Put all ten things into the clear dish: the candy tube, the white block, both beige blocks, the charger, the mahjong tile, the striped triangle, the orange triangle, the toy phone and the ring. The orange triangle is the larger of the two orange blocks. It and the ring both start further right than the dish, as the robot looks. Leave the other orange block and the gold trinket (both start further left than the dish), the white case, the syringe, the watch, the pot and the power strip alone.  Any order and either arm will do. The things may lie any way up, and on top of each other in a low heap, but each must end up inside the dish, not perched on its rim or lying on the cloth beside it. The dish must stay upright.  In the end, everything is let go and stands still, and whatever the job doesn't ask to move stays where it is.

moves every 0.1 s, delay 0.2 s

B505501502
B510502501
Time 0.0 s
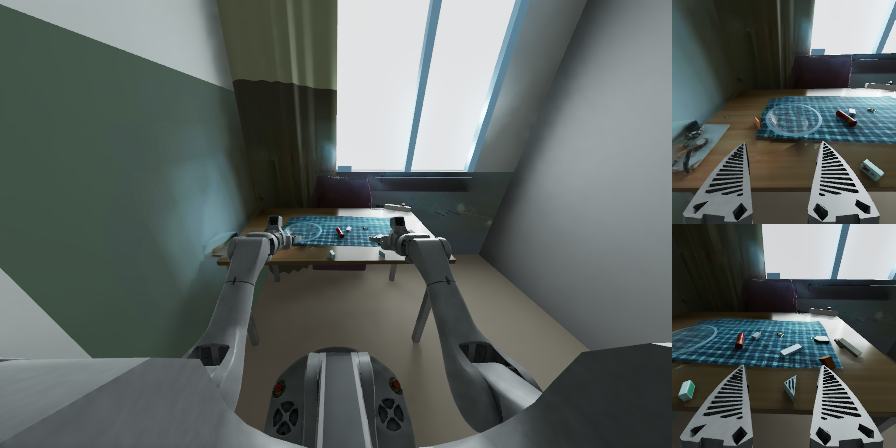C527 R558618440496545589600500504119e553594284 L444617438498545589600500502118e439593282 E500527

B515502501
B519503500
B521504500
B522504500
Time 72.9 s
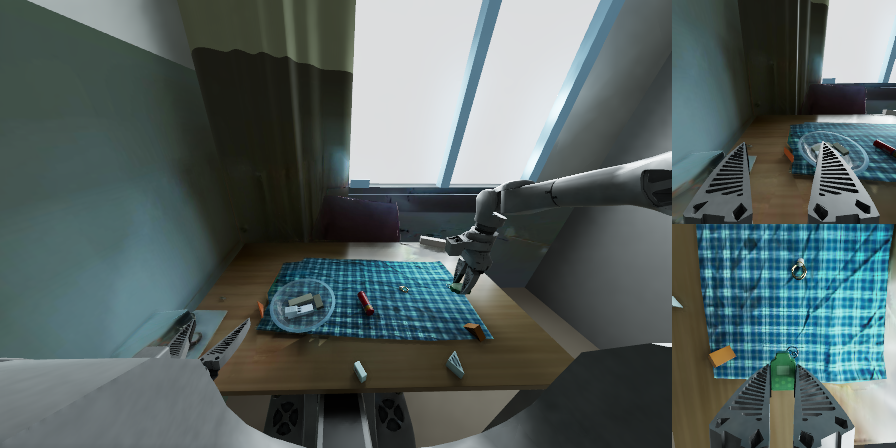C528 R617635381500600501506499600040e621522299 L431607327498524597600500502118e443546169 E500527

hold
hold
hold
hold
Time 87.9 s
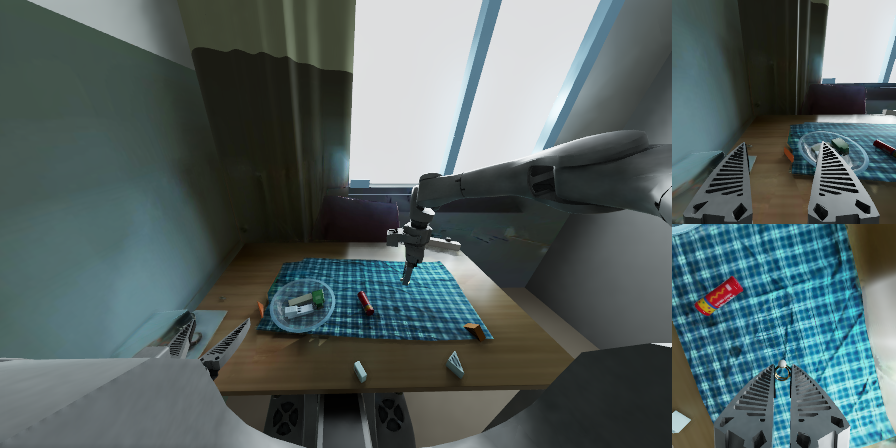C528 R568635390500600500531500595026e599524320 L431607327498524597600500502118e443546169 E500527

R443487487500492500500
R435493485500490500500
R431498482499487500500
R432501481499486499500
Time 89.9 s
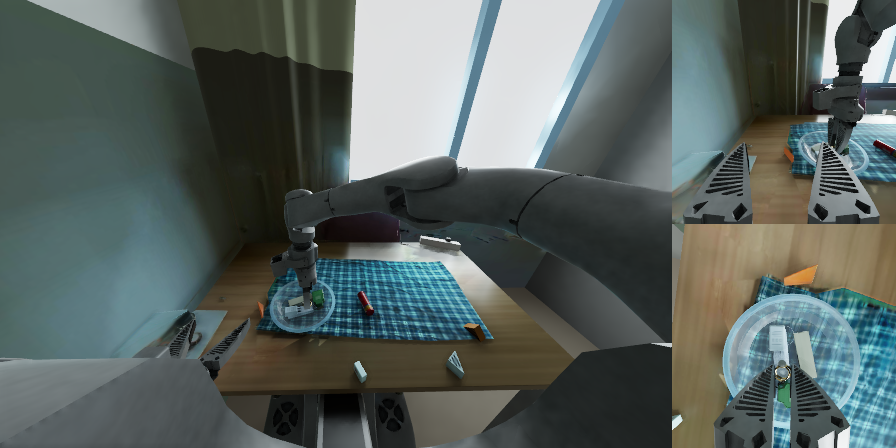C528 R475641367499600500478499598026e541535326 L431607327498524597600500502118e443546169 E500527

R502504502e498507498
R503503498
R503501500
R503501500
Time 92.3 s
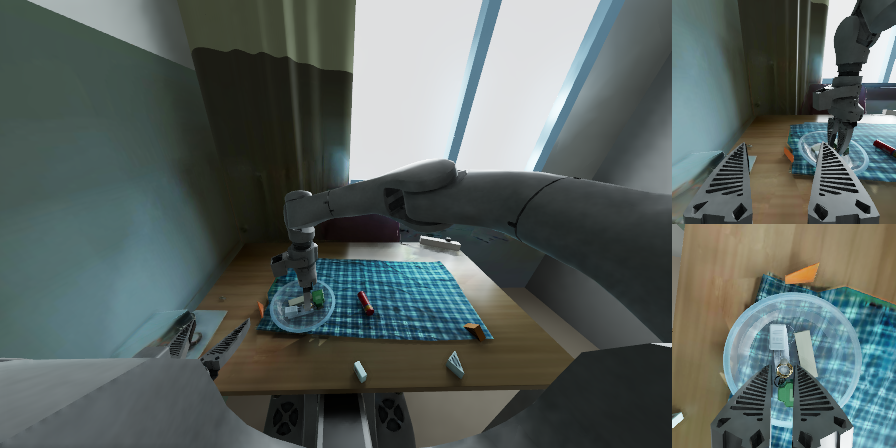C528 R476637367500600499478500598036e544533327 L431607327498524597600500502118e443546169 E500527

R545473496500509499500
R563485495500513498500
R569492493501515499500
R574497491500518499500
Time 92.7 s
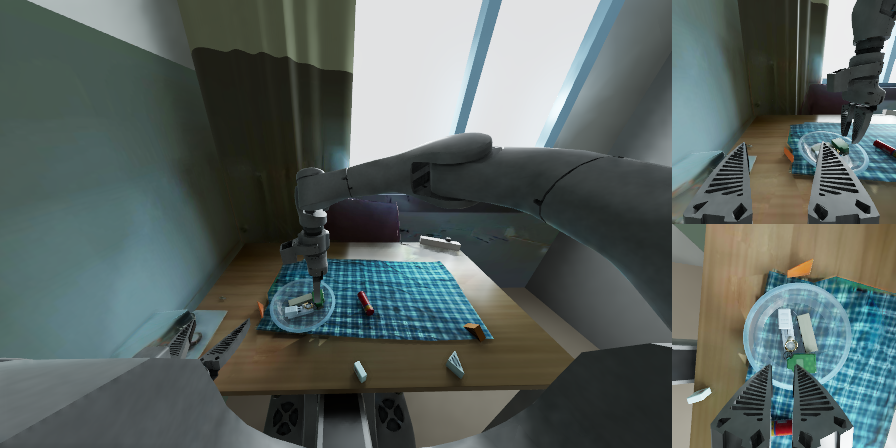C528 R490626364501600499488501599036e557527329 L431607327498524597600500502118e443546169 E500527

R576500489499520498500
R576501488499521498500e553482489
R575497493500521497500
R572493498501522498500
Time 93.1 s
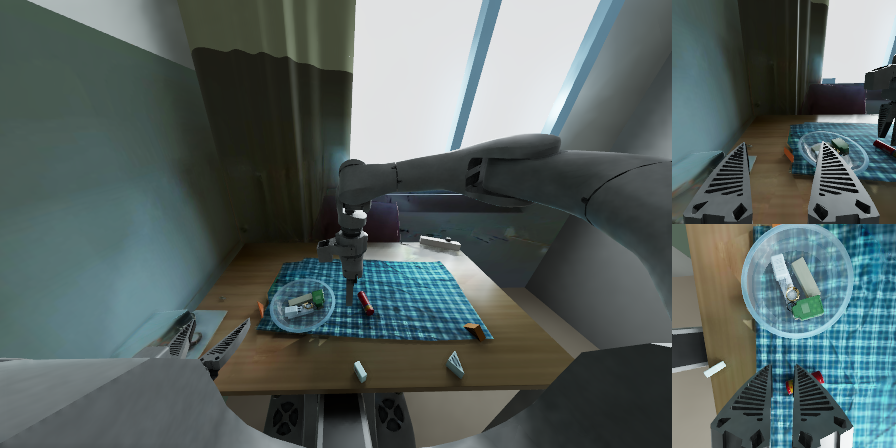C528 R519627358503600496514503599036e580525328 L431607327498524597600500502118e443546169 E500527

R573495495501523498500
R574496494501523498500
R573495493500522498500
R572496492500522498500e541488467
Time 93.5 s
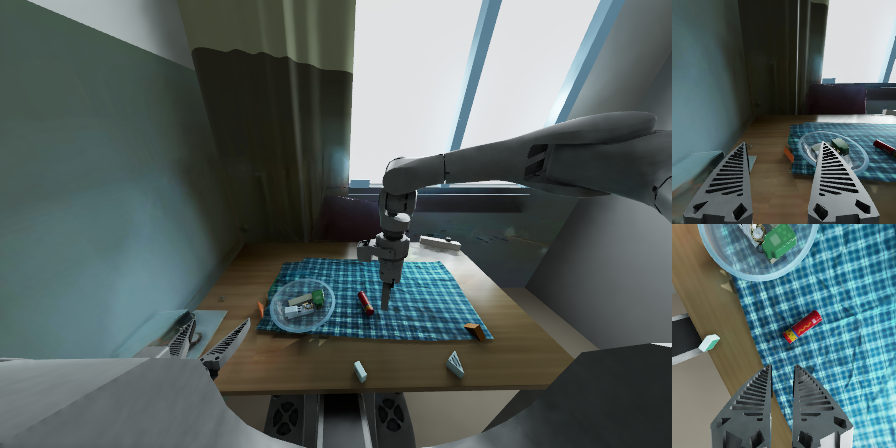C528 R548627356504600495544502590036e599519320 L431607327498524597600500502118e443546169 E500527

R571495492500522498500
R568494495501521499500
R571497491500520498500
R571502491500518498500
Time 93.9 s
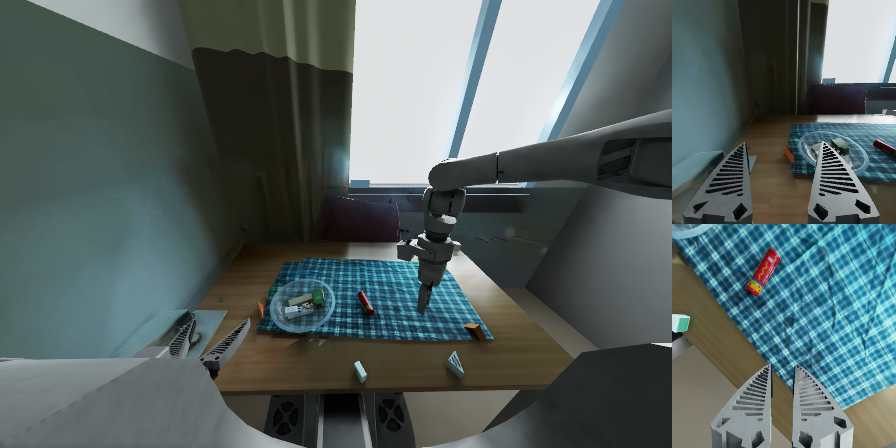C528 R576627352505600492568502573036e614517307 L431607327498524597600500502118e443546169 E500527

R569506494501516498500
R557514493501513499500
R545519493500510499500
R529518497500507500500e505498490
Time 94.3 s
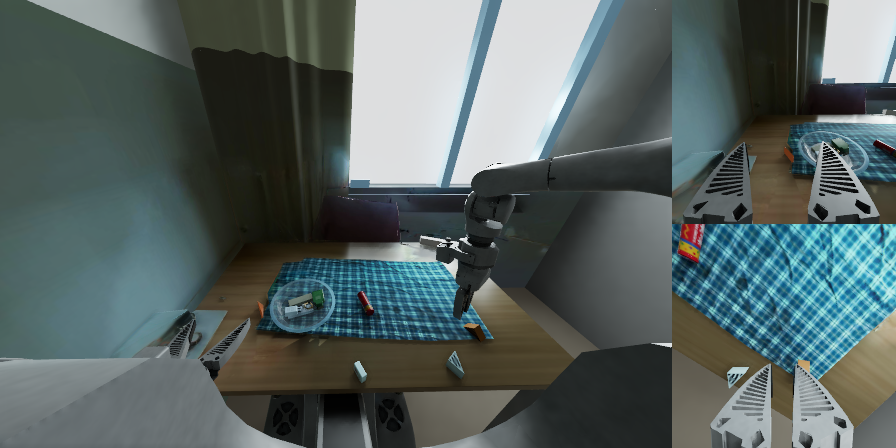C528 R603630348506599490583500556036e623518296 L431607327498524597600500502118e443546169 E500527

R520516498501504500500e502493495
R507502508
R500497507
R499498503
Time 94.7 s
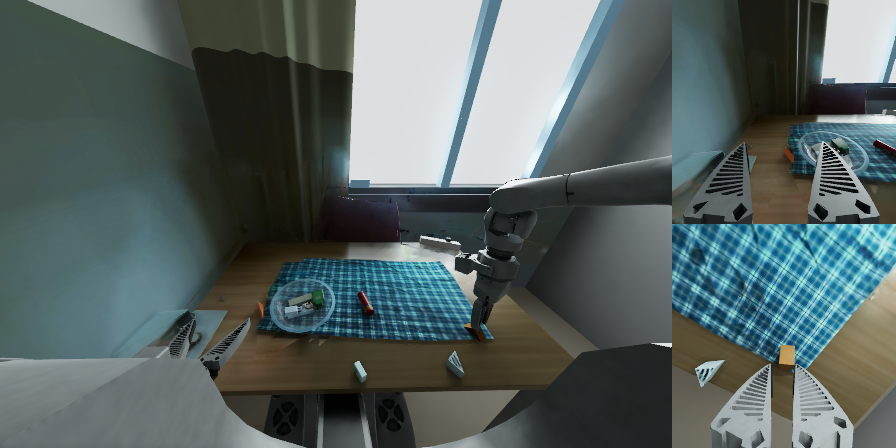C528 R612637346506599490586500551036e625519292 L431607327498524597600500502118e443546169 E500527

R499499502
R499499502
R499499502
R499499501
R499499501
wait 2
R500506501500504500517
R502512500500509499517
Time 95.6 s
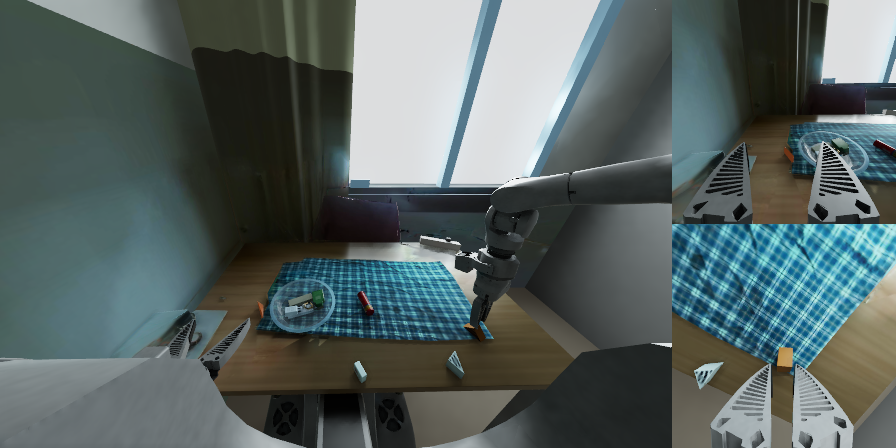C528 R612636347506599490586500551036e625519292 L431607327498524597600500502118e443546169 E500527

R504515500500507499510
R504515498500503499500e498496504
R501512499e498492504
R501504507
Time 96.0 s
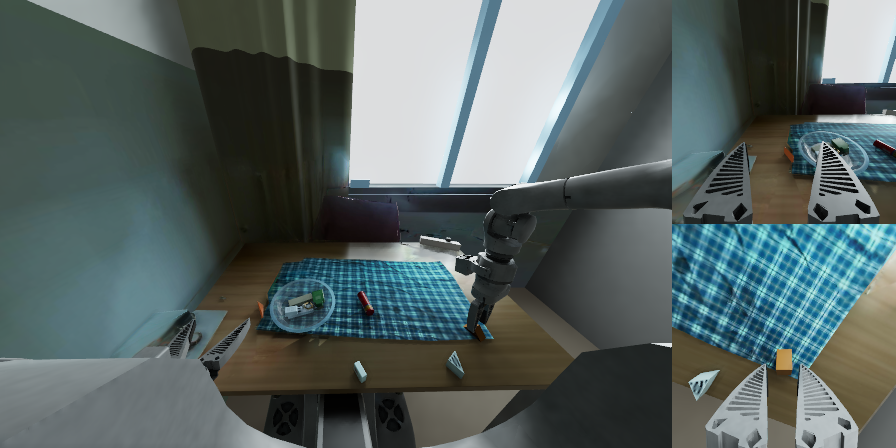C528 R612642345506599489590500543051e625520293 L431607327498524597600500502118e443546169 E500527

R501503505
R501504500
R501503499
R501502499e499494502
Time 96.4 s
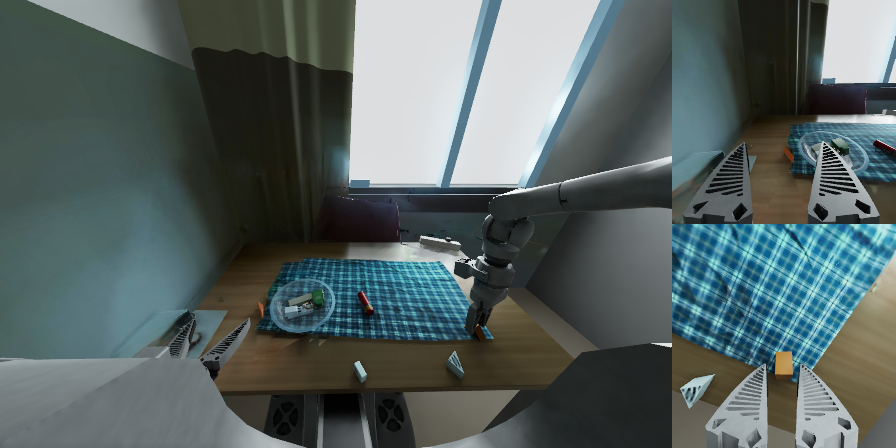C528 R612644347506599490590499543051e624518294 L431607327498524597600500502118e443546169 E500527

Re499494501
R500497505
R499498503
R500499502
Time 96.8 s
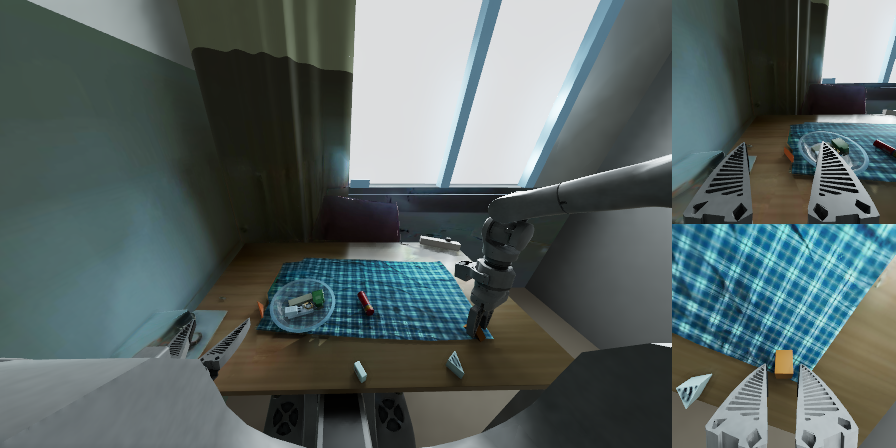C528 R613645346506599490590499543051e624517294 L431607327498524597600500502118e443546169 E500527

hold
R500499502
R500499502
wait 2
R500499501500500500495
R500499501500500500495
R500500500500500500492
R500500499500500500492
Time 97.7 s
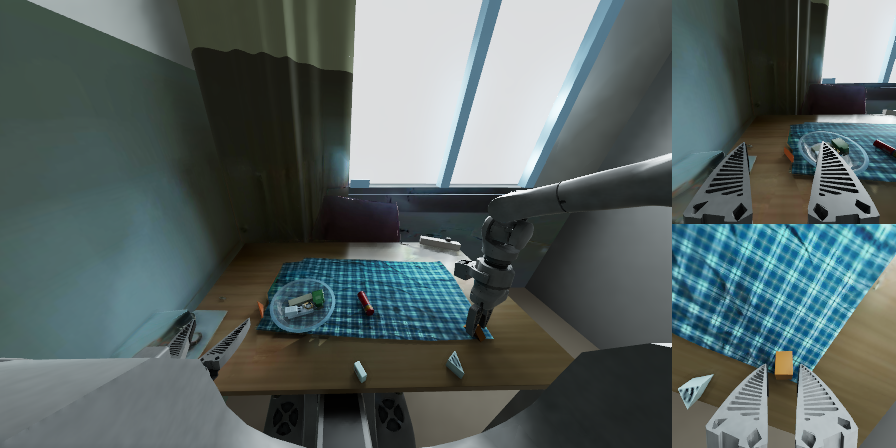C528 R612644347506599490590499543047e624517294 L431607327498524597600500502118e443546169 E500527

R500500499500500500492
R501500500500500500492
R501500500500500500492
R501500500500500500492
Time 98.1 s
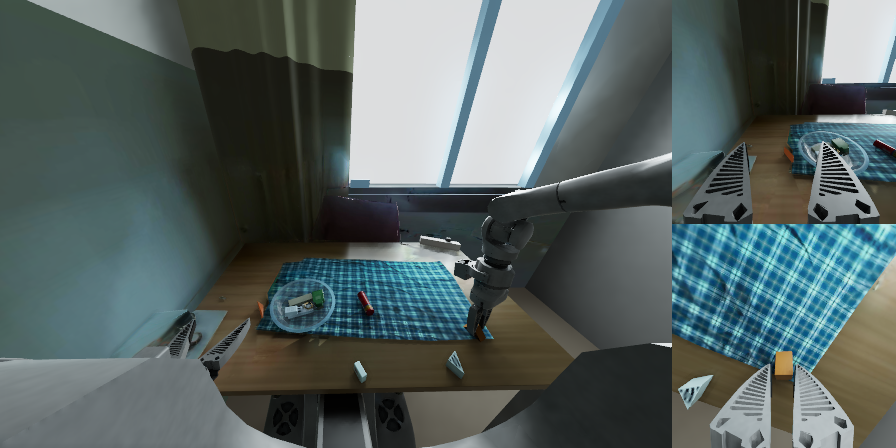C528 R612644346506599490590499543035e624517294 L431607327498524597600500502118e443546169 E500527

R501500500500499500492
R502500500500499499492
R501500500501500499492
R501500499500500500495
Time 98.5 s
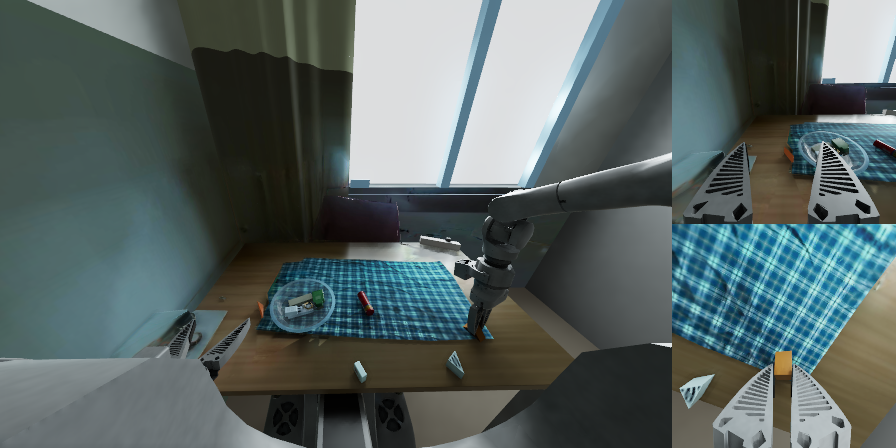C528 R612644347506599490590499543029e624517294 L431607327498524597600500502118e443546169 E500527

R499500499500500501506
R502491500
R502483500
R503474497
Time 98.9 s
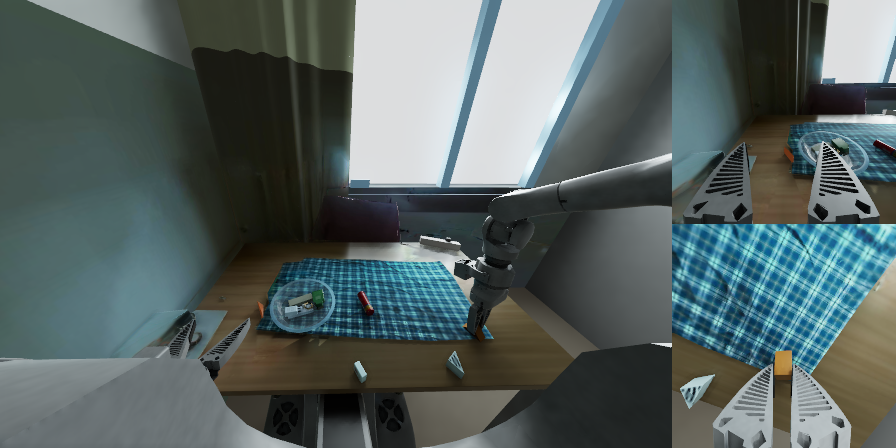C528 R612643347505599491590500543029e624516294 L431607327498524597600500502118e443546169 E500527

R503468497
R503479498e499483499
R503493498e498488501
R499497503
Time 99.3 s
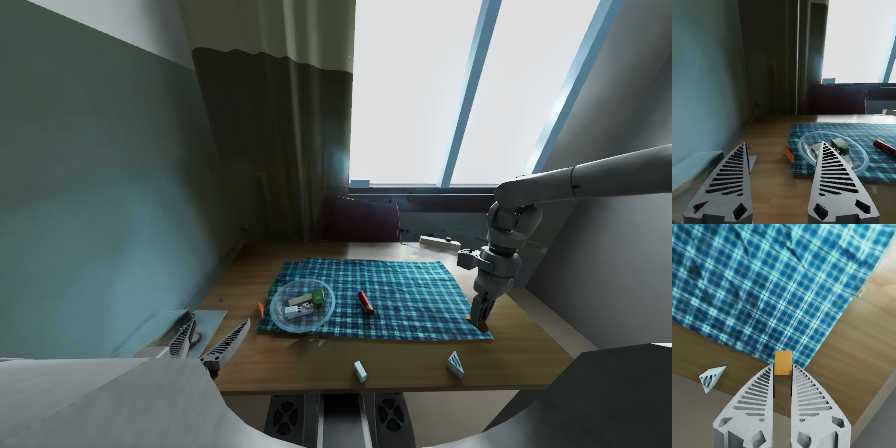C528 R613634346506599490590499543029e625513292 L431607327498524597600500502118e443546169 E500527

hold
R499500498
hold
R500501498
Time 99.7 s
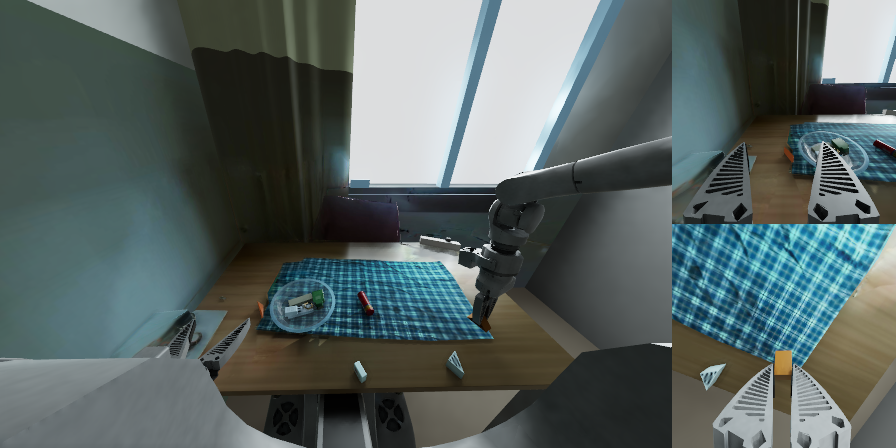C528 R613633347506599491590499543029e625511292 L431607327498524597600500502118e443546169 E500527

R500501498
R500501498
R500501498
R500501498
R500501498
R500501498
R499501498
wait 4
R493495501500499499500
R486490504500497499500
R469484510501493500500
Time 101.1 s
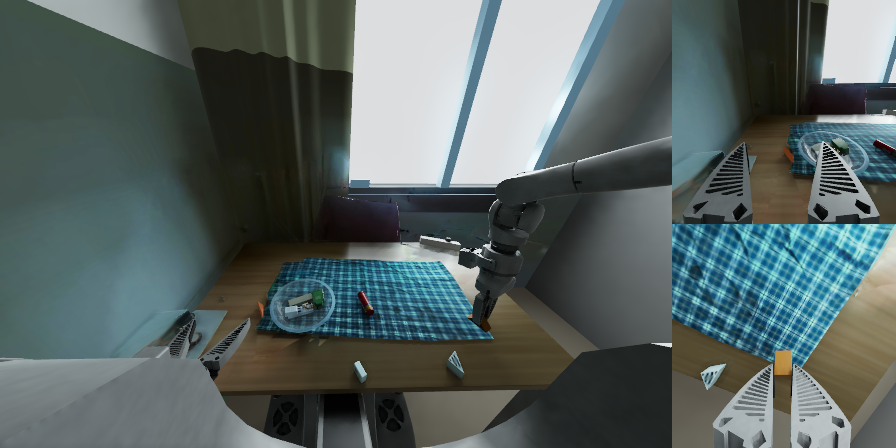C528 R611633347506599490590499543029e624509293 L431607327498524597600500502118e443546169 E500527

R455480513502490500500e484475518
R441486517503485499500e477474526
R434491524505480499500
R429497521504478499500
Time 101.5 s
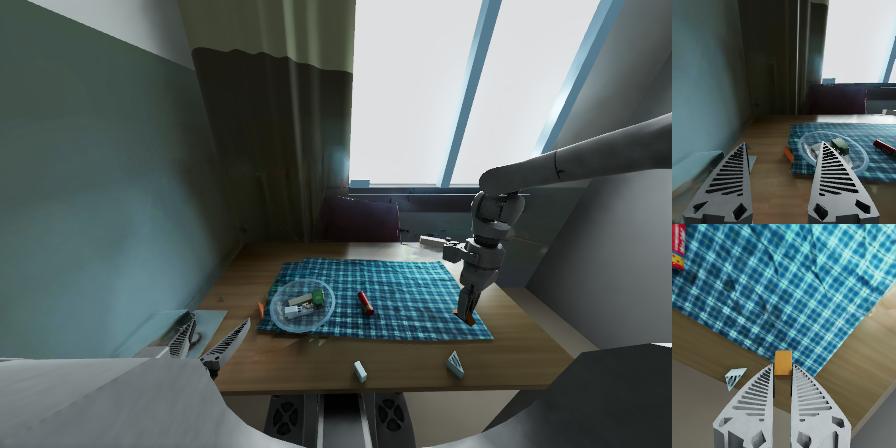C528 R594627351507600493584498554029e618504300 L431607327498524597600500502118e443546169 E500527

R429500518504477499500
R428502518504475499500
R429502518504474499500
R429502519504473499500
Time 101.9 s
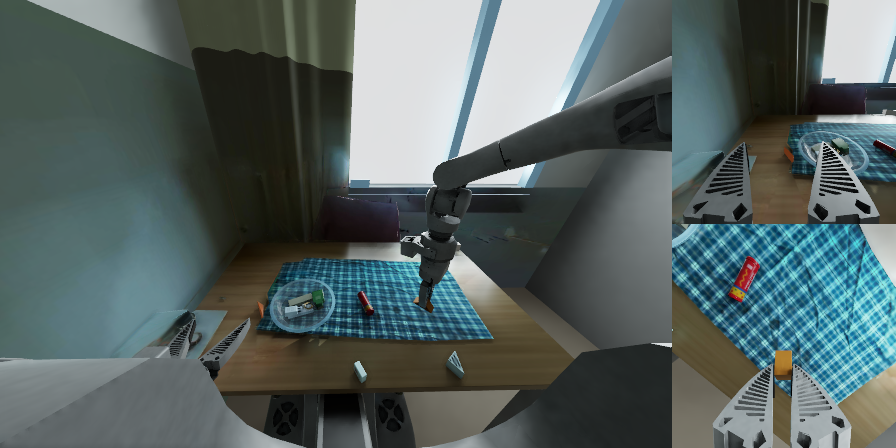C528 R565626359507600502563494578029e605500312 L431607327498524597600500502118e443546169 E500527

R428502519505472499500
R428502519505472499500
R427501518505473500500
R427501519504474500500e455512517
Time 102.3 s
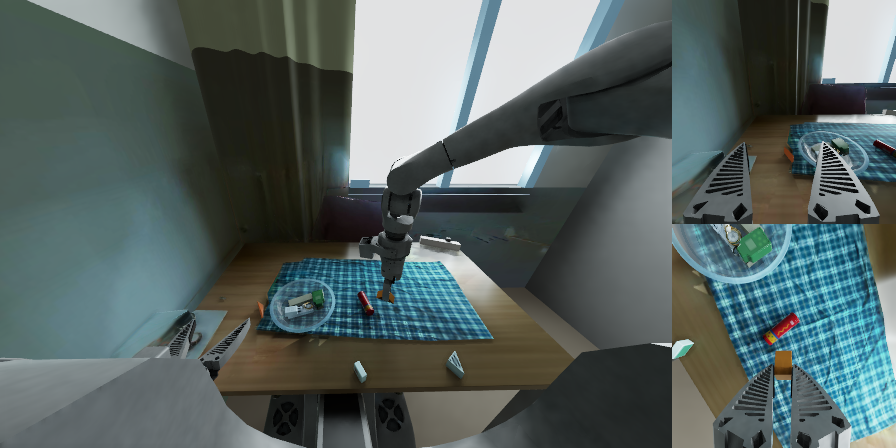C528 R536626367505599512529487595029e587500322 L431607327498524597600500502118e443546169 E500527

R426501519504474499500e454515514
R429503517504476499500
R427502517504477500500
R425500518504479500500
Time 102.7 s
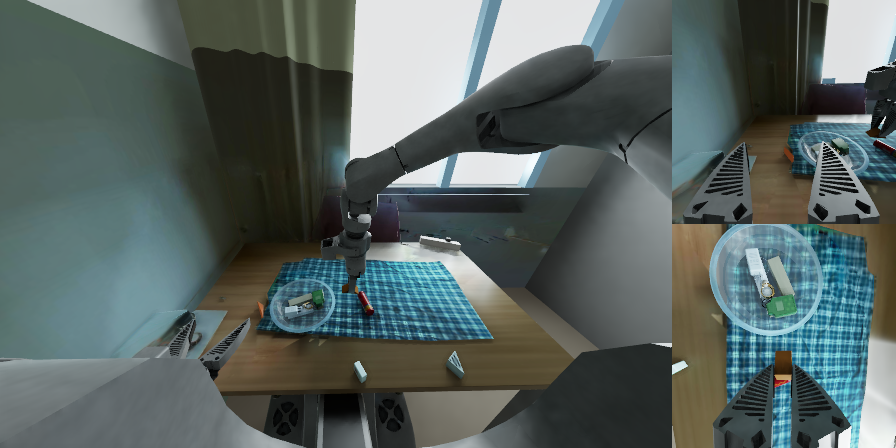C528 R507626374500598519495481598029e568503328 L431607327498524597600500502118e443546169 E500527

R423500518504480500500
R429503517503484500500e451529498
R436507515502488500500e454537495
R459520507501494500500
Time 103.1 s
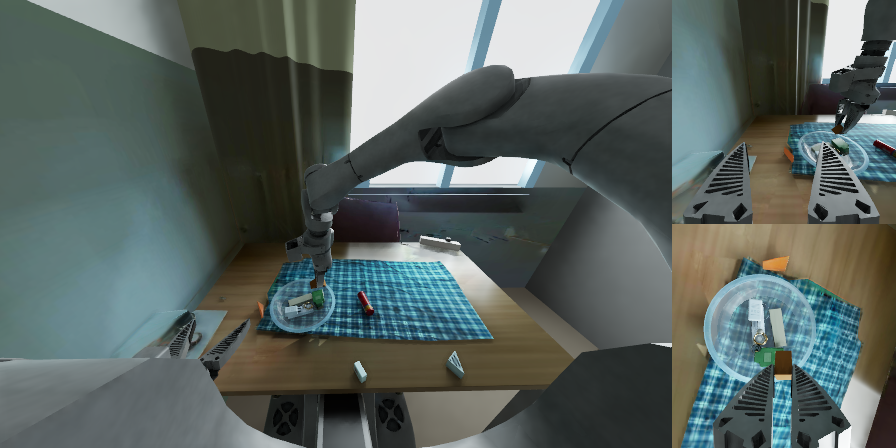C528 R478626382494597523469476592029e550510328 L431607327498524597600500502118e443546169 E500527

R475528501
R491527500
R496522500
R499515501e500521499
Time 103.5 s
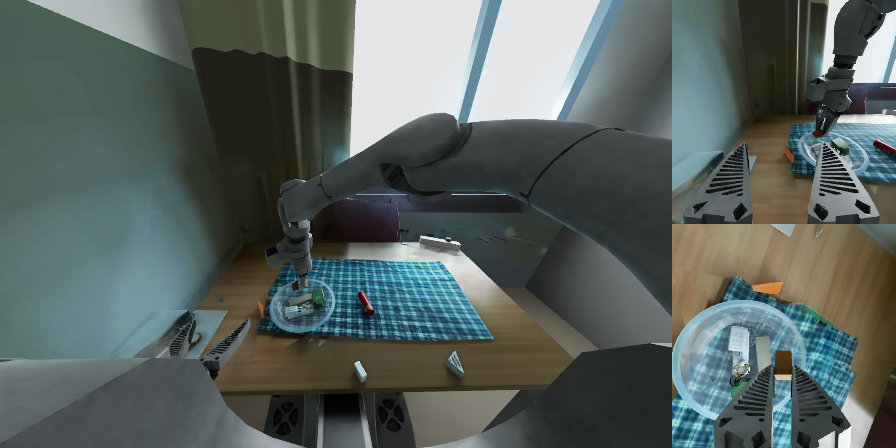C528 R466635383493597523465476590029e539521327 L431607327498524597600500502118e443546169 E500527

R500511502e501519499
R504510500
R502506501
R501501502
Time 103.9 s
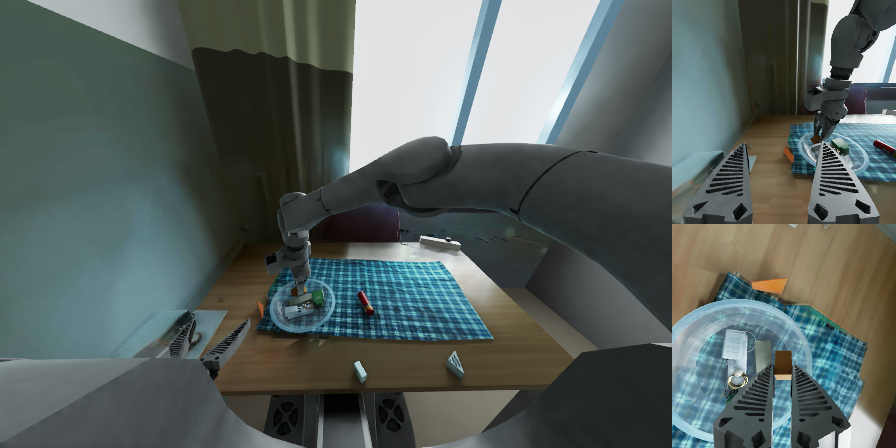C528 R466640383493597523464476590029e539527326 L431607327498524597600500502118e443546169 E500527

R501499502
R502498503
R502498503
R501498503
R501498503
R502498504
R502498504
R501498503
R501498503
R501498504
R502498504
R501498503
R501498502
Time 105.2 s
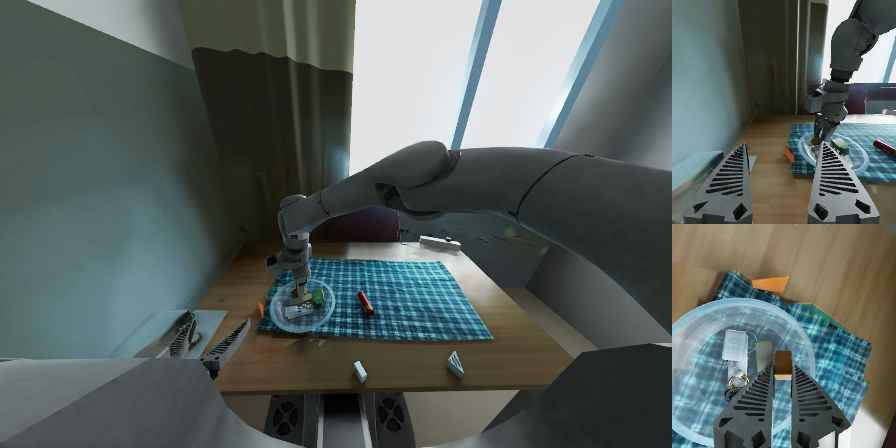C528 R466641383493597523464476590029e539528326 L431607327498524597600500502118e443546169 E500527

R501498502
R502498503501500499514
R502498503501500499512
R502498503501500499508
R502498503
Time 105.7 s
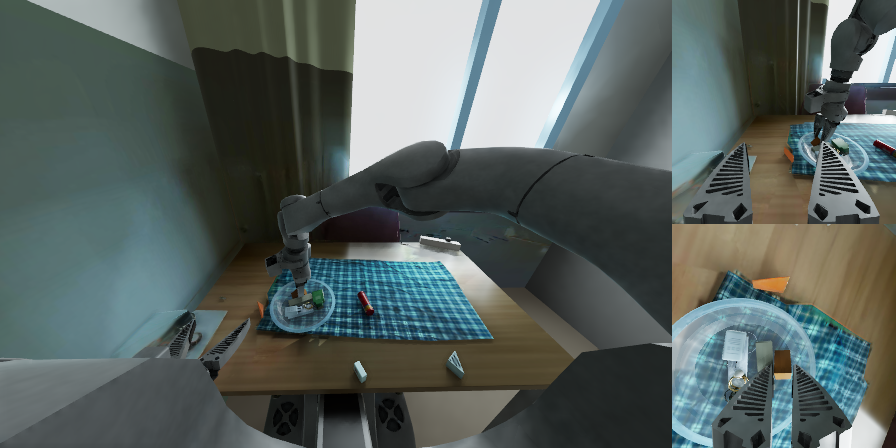C528 R466641383493597523464476590039e538529326 L431607327498524597600500502118e443546169 E500527

R502498504
R503498504
R503491503
R503482503
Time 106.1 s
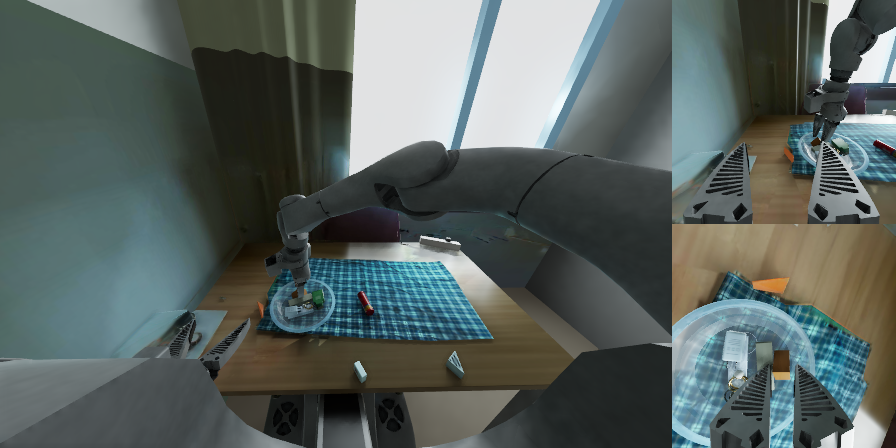C528 R465641383493597523464476590039e539527326 L431607327498524597600500502118e443546169 E500527

R507469503500498500500
R512461501500496500500
R529466498499486498500
R544475494498476496500e555466507
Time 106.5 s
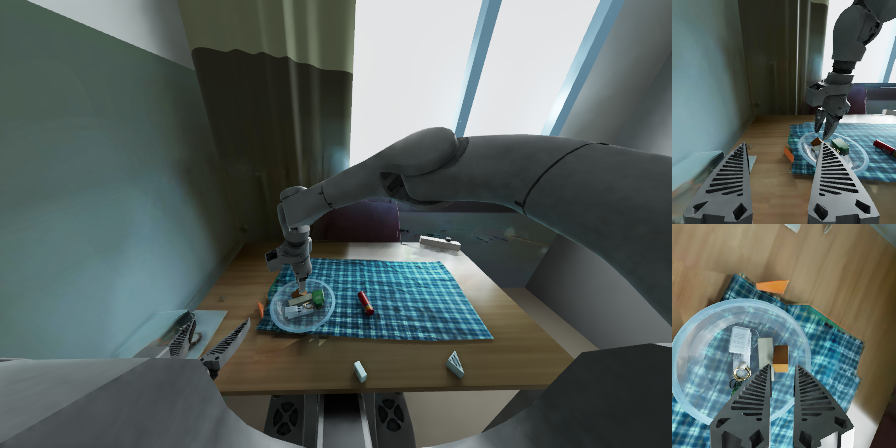C528 R468632383493597522461477589039e545521328 L431607327498524597600500502118e443546169 E500527

R553484495498470495500e560474503
R552492493497468496500
R549495492497467496500
R545495493497466495500
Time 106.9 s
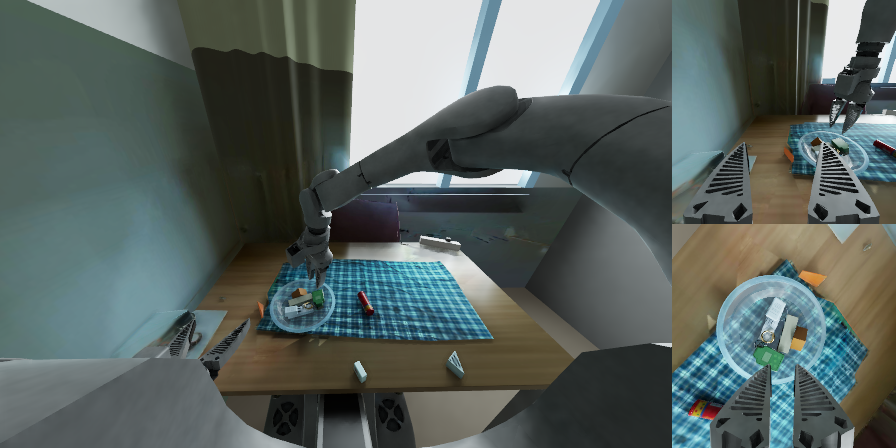C528 R487627379492598515427483567039e562510329 L431607327498524597600500502118e443546169 E500527

R544496493497466495500
R545498493497467495500
R548503493497467495500
R548507493497466495500e519512497
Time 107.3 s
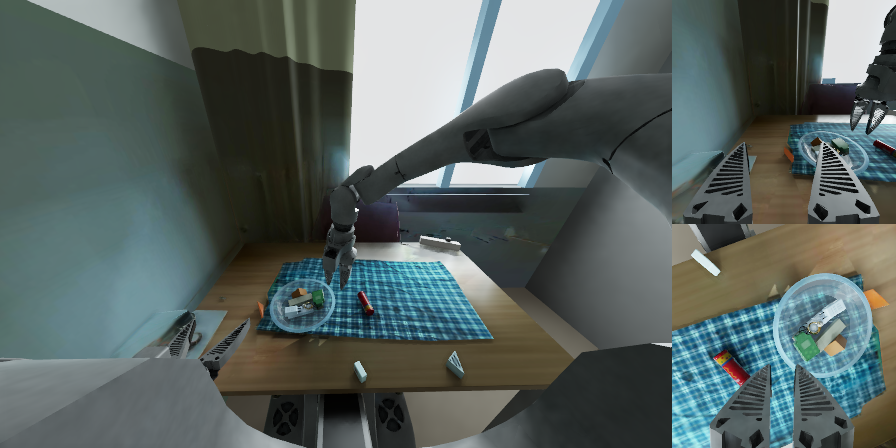C528 R505627375493600506404492525039e575508328 L431607327498524597600500502118e443546169 E500527

R545514492497471495500e515517498
R540521491497476496500
R528520494498484498500
R520516495498491499500
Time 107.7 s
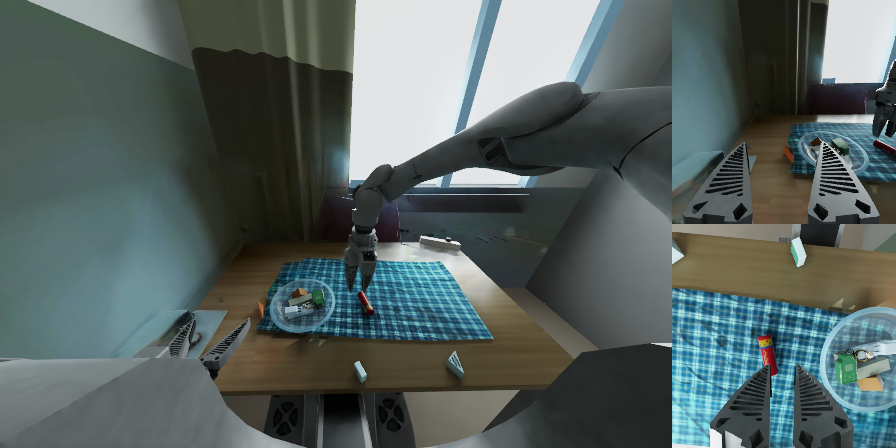C528 R523632373499600501401499483039e581511327 L431607327498524597600500502118e443546169 E500527

R510508499500496499500
R505503501
R502500503
R503499505
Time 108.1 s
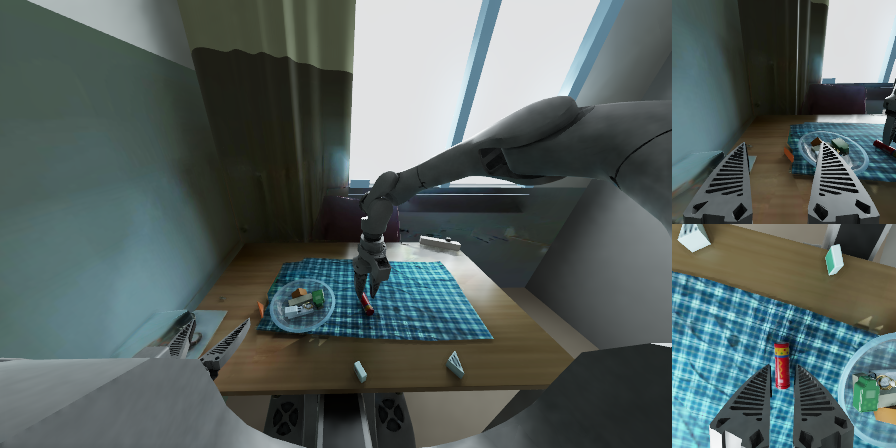C528 R527636371499600499403499475039e582514327 L431607327498524597600500502118e443546169 E500527

R502499504
R502500504
R502499505
R503499506
R503499505
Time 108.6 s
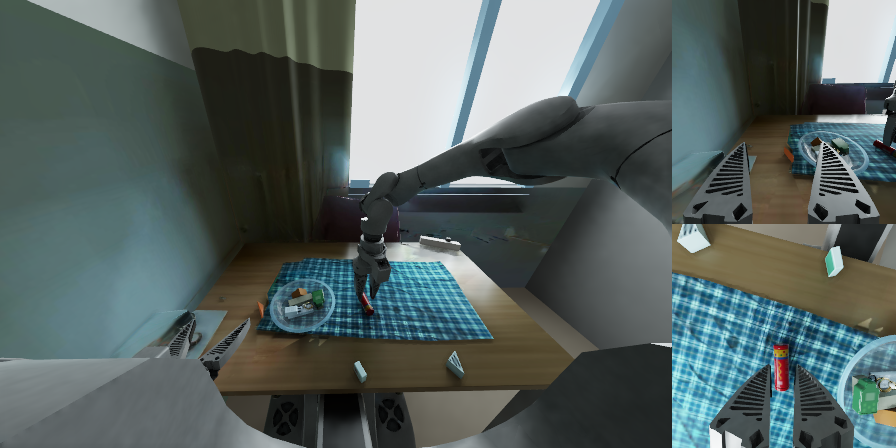C528 R527636371499600499403499475039e582514327 L431607327498524597600500502118e443546169 E500527

R502499505
R502499505
R502499505
R502499505
R502506505501497500515
R501514504501495500515
R499517501500496500509
R498516501
R499512502
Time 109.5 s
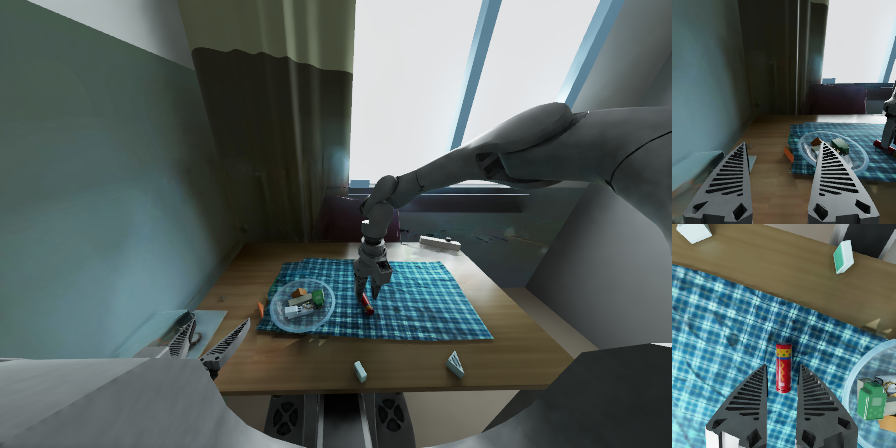C528 R528641371499600499404499471052e582517328 L431607327498524597600500502118e443546169 E500527

R500509502
R500506504
R500505505
R500502505
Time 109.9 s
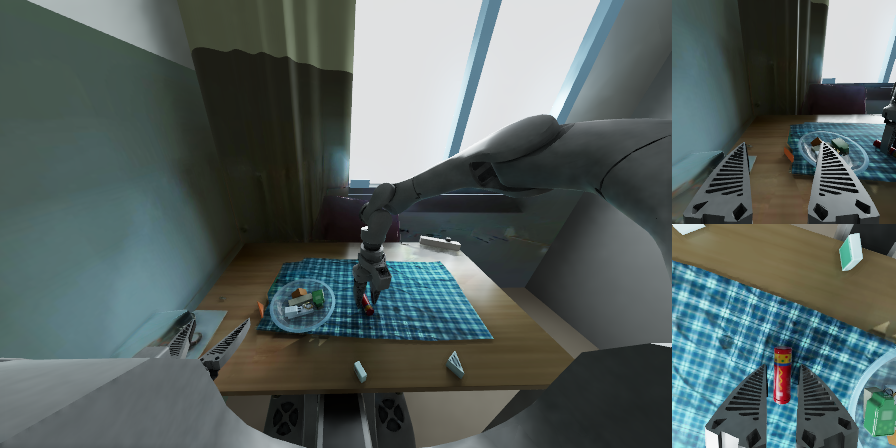C528 R528645370499600498404499470053e581519328 L431607327498524597600500502118e443546169 E500527

R500500505
R500500505
R500500505
R500500505
R500499505
R500499505
R499499503
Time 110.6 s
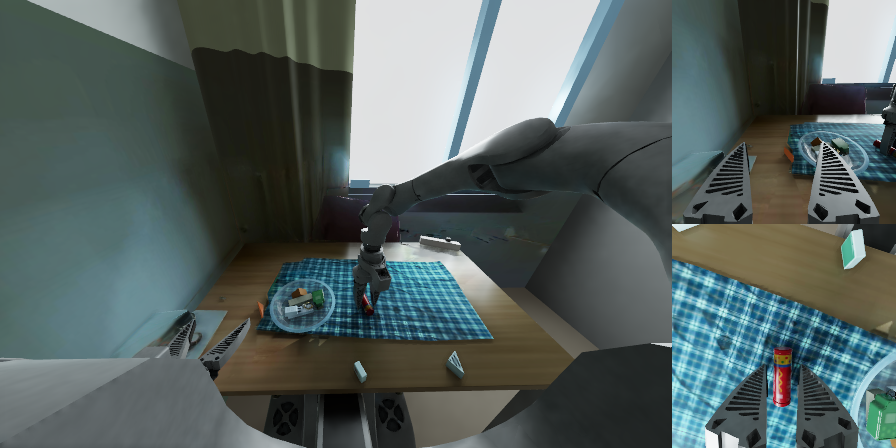C528 R528646371499600499404499470053e581520328 L431607327498524597600500502118e443546169 E500527

R499499503
R499499503
R500499503
R500499503
R500499502
R500499502
R500499502
R500499503
R500499503
R500499502
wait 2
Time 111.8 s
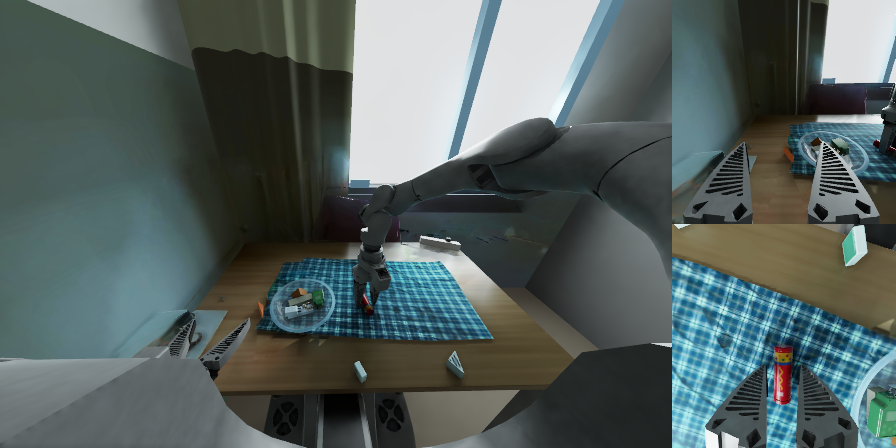C528 R528645371499600499404499471053e581520328 L431607327498524597600500502118e443546169 E500527

R500499501501499500495
R500499501501499500495
R499499501500500500492
R499499502500500500492
R499499500500500500492
R499500497499500500492
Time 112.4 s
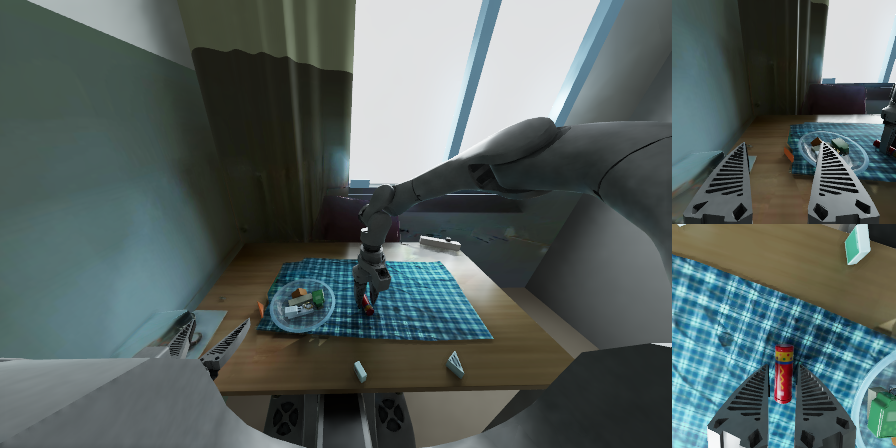C528 R528645372500600500405500470041e581520328 L431607327498524597600500502118e443546169 E500527

R499500498500500500492
R499500498500500500492
R500499499500500500492
R501499500500501500492
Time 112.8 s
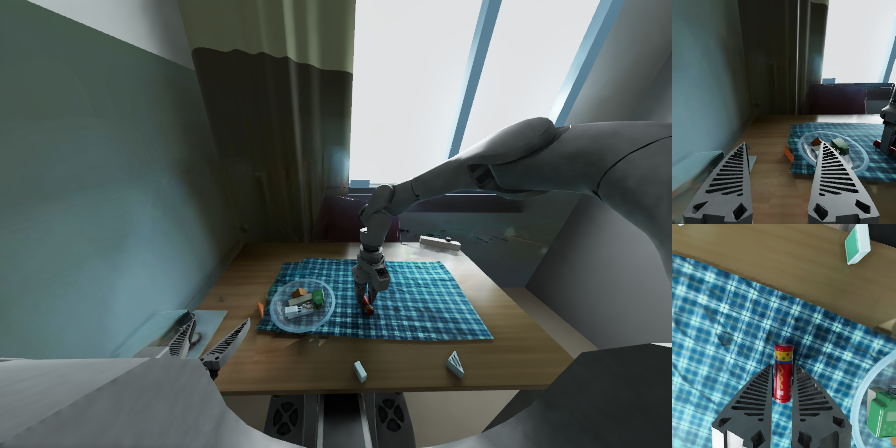C528 R527646372500600500405500469030e581520328 L431607327498524597600500502118e443546169 E500527

R500499500500501500495
R500499500500501500495
R500490500500500500506
R499481500
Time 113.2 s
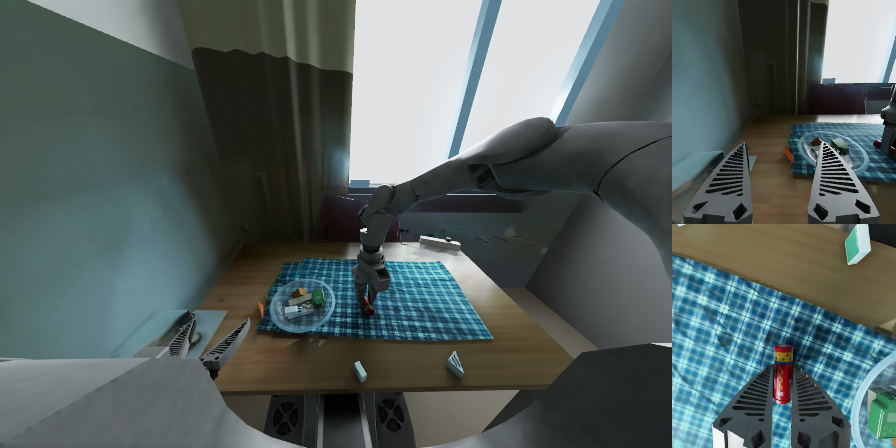C528 R528646372500600500405500470029e581519328 L431607327498524597600500502118e443546169 E500527

R500471499
R499466499
R500477500
R500491500
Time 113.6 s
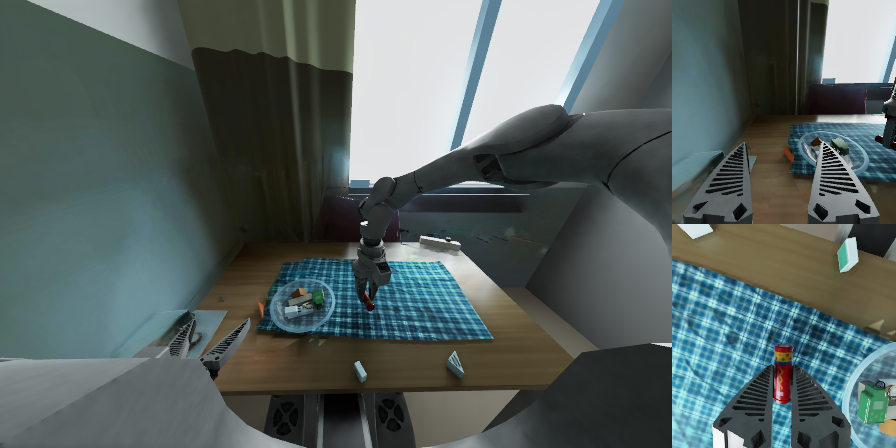C528 R528636372500600500405500470029e582515328 L431607327498524597600500502118e443546169 E500527

R500498498
R500498497
R500499497
R500499498
R500499498
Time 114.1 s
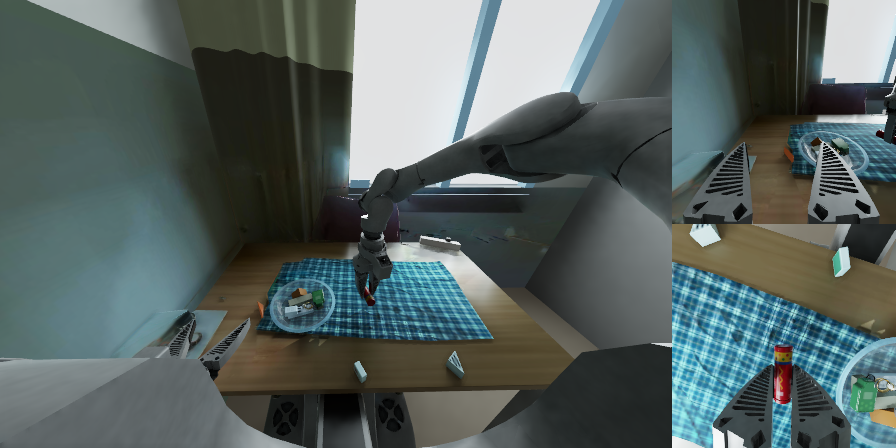C528 R528634372500600501405500470029e582513327 L431607327498524597600500502118e443546169 E500527

R499499498
R500499498
R500499498
R499499498
R499499498
R500499498
R493495496499505501500
R486490495499509501500
R476486494500520500500
R468484491500528499500
R467488492501532499500
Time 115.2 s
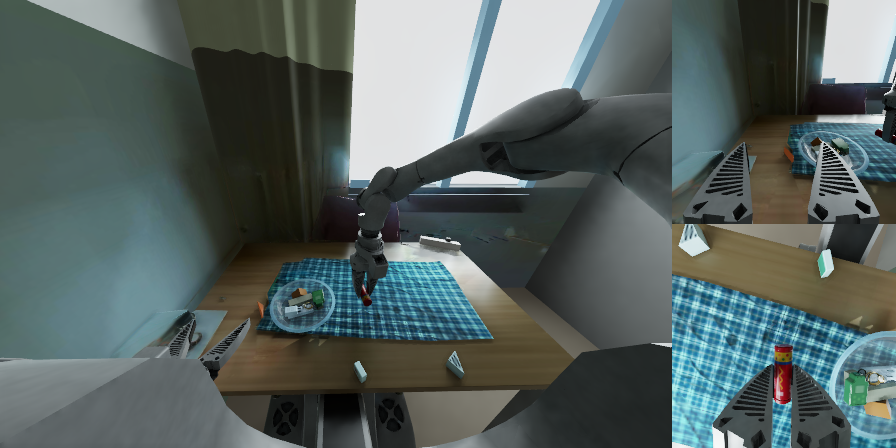C528 R522631370499600499401499484029e581511327 L431607327498524597600500502118e443546169 E500527

R467492493501534499500
R468495492500534500500
R470498492500534500500
R471500492500534499500
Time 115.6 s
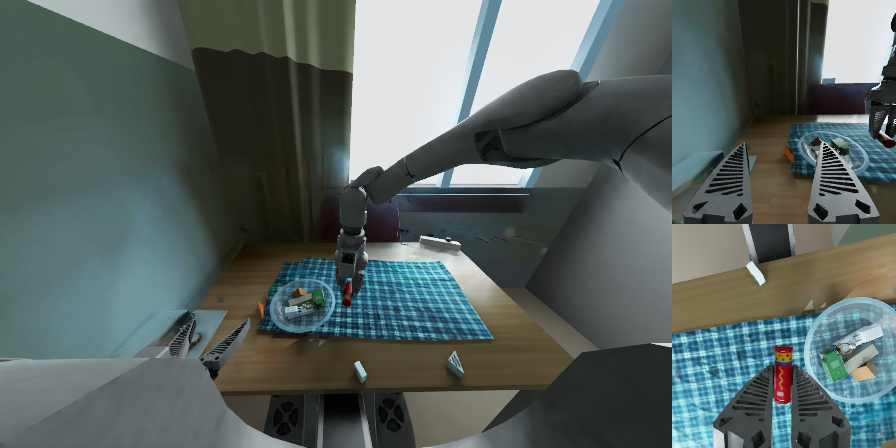C528 R508628366499600500405499532029e575507328 L431607327498524597600500502118e443546169 E500527

R471501490500534499500
R470502488500534499500e474515505
R469502489500534499500e470520505
R467505486499535499500
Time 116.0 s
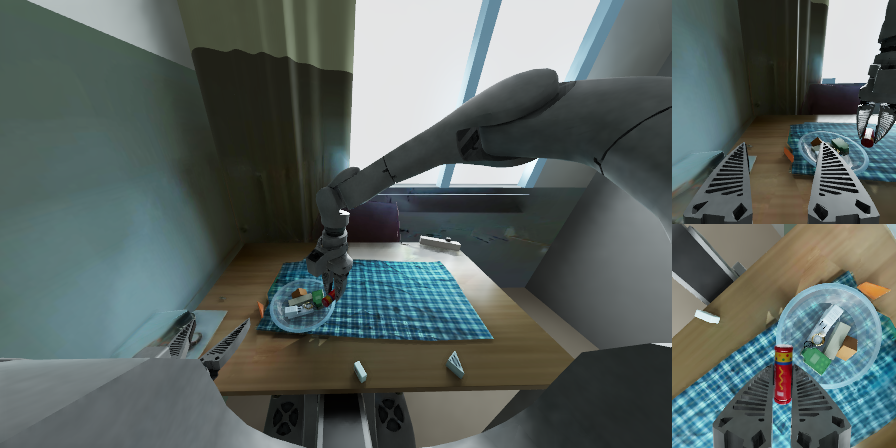C528 R495626363499600501431498573029e565509329 L431607327498524597600500502118e443546169 E500527

R463505487499535499500
R463512486499526499500
R465518486499517499500
R478525488499508500500
